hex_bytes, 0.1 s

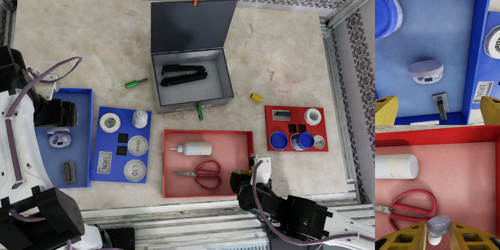R 294 757 31, -20 82 53, 98 19 8, 19. L -210 727 162, 10 99 0, 99 -10 3, 72. Camera 860, 18 96 22, 98 -19 0

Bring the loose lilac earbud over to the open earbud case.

81878C7FB86A83D7DAFFF7D989480778B7E383944D
